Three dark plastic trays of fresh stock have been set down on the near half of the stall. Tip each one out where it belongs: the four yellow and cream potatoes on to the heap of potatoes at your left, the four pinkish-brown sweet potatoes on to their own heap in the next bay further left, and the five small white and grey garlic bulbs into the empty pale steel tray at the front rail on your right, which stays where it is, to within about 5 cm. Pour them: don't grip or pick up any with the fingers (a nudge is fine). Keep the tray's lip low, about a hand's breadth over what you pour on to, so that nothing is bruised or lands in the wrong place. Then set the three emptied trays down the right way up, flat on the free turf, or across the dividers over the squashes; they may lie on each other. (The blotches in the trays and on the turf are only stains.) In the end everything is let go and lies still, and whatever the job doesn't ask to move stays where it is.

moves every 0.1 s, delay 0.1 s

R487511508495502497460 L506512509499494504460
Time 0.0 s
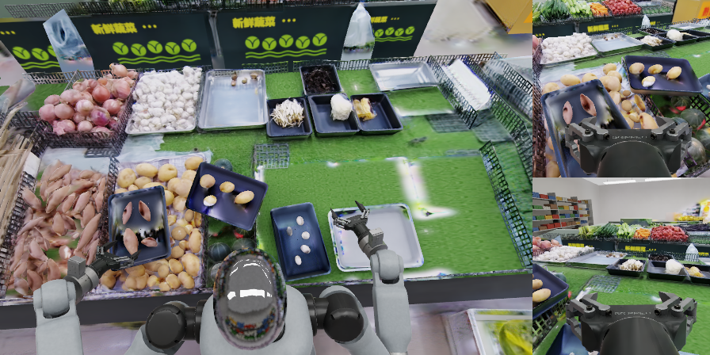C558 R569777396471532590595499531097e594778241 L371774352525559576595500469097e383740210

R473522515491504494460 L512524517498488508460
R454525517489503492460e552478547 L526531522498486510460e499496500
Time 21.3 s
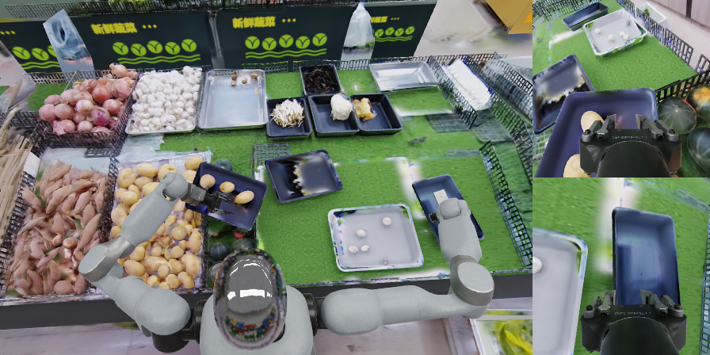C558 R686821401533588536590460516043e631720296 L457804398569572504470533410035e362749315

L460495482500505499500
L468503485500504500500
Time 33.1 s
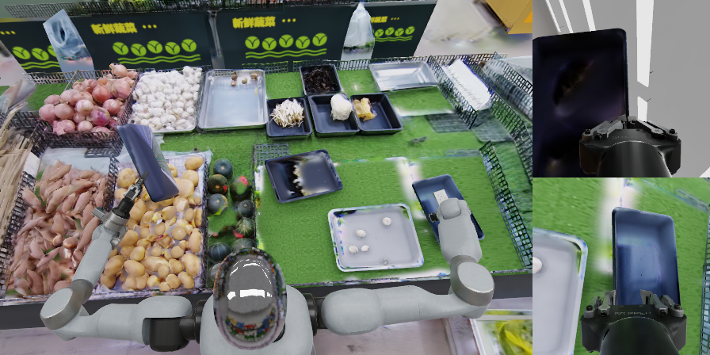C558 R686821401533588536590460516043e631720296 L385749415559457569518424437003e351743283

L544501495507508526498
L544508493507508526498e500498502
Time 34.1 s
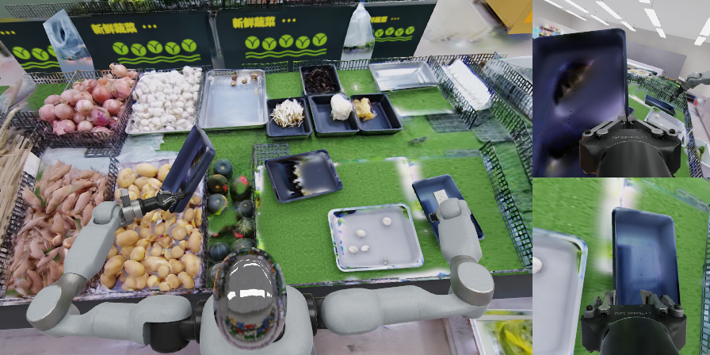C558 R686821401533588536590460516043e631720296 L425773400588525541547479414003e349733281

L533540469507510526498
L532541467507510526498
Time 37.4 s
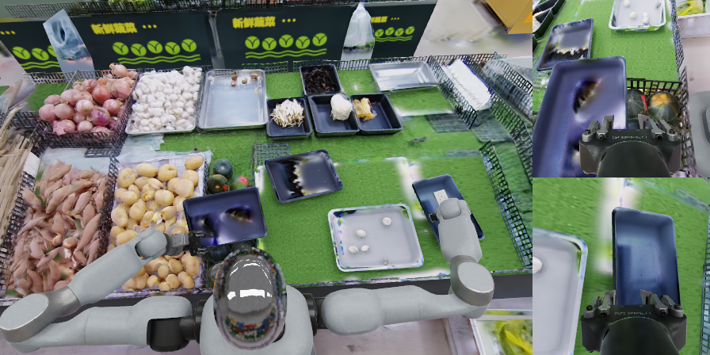C558 R686821401533588536590460516043e631720296 L444798362555577532519526405043e349709272

L498482499e503480496
L499493498
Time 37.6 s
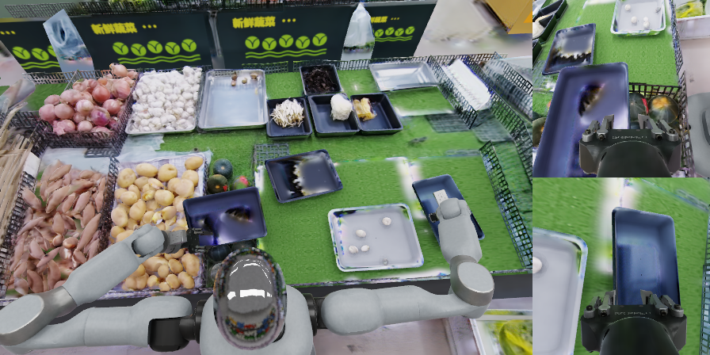C558 R686821401533588536590460516043e631720296 L444794362555577532519526405043e349705271

L499499499
L499501499
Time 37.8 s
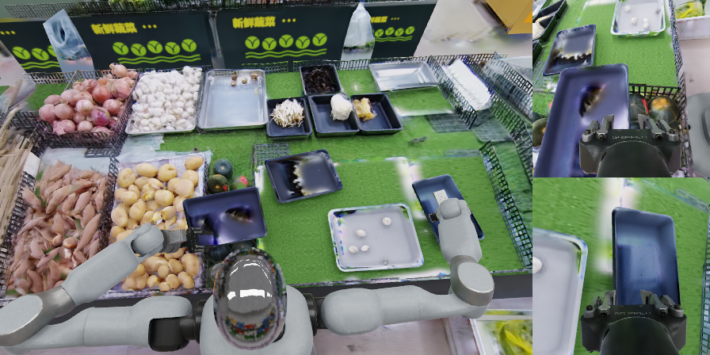C558 R686821401533588536590460516043e631720296 L444793362555577532518526405043e349704271

L498501499
L498501499
L498501499
hold
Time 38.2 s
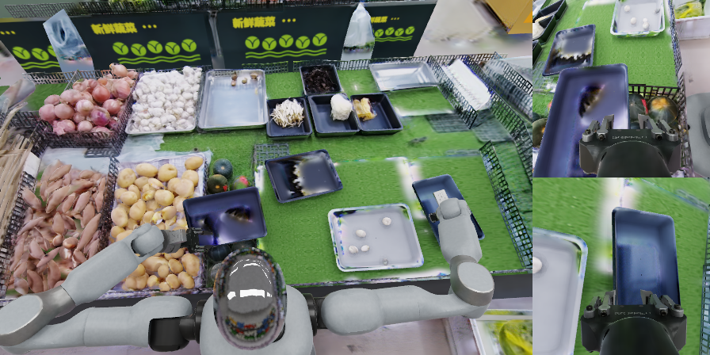C558 R686821401533588536590460516043e631720296 L444793362555577532518526405043e349704271

hold
hold
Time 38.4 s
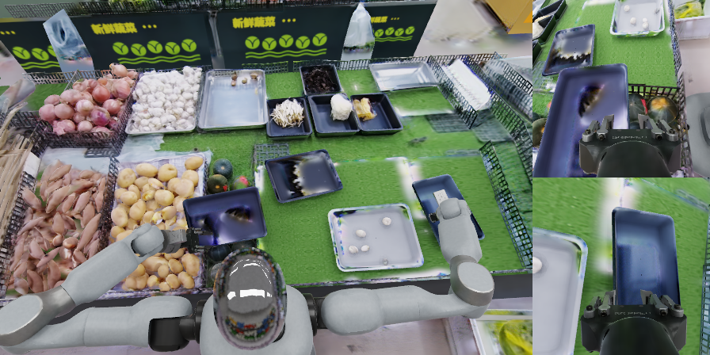C558 R686821401533588536590460516043e631720296 L444793362555578532518526405043e349704271

hold
hold
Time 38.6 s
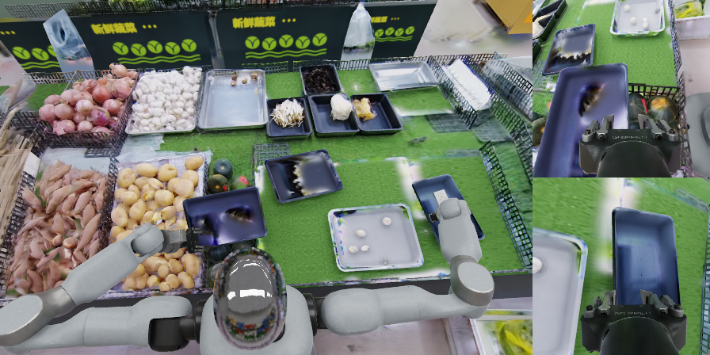C558 R686821401533588536590460516043e631720296 L444793362555578532518526405043e349704271

hold
hold
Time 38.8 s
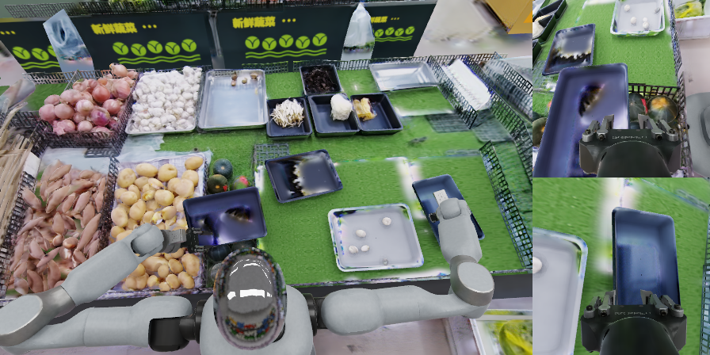C558 R686821401533588536590460516043e631720296 L444793362554578532518526405043e349704271

hold
hold
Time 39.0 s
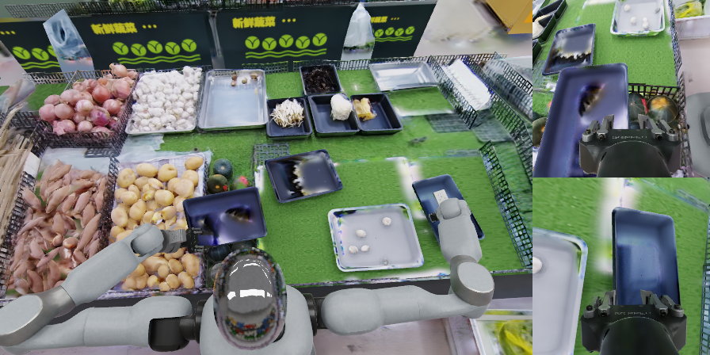C558 R686821401533588536590460516043e631720296 L444793362554578532518526405043e349704271

hold
hold
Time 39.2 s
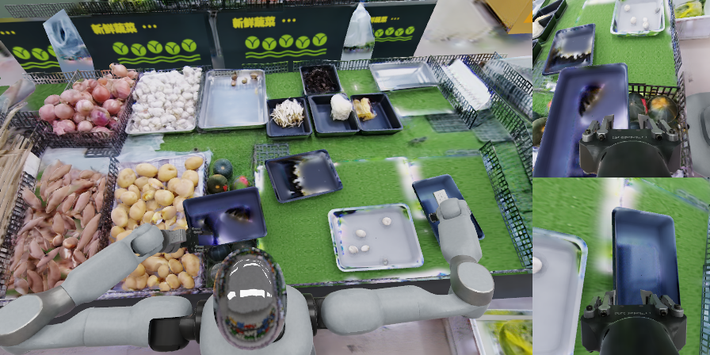C558 R686821401533588536590460516043e631720296 L444793362554578532518526405043e349704271

hold
hold
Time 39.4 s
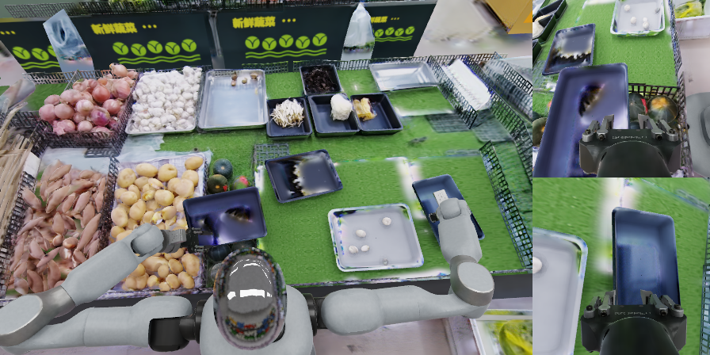C558 R686821401533588536590460516043e631720296 L443793362554578532518526405043e349704271

done
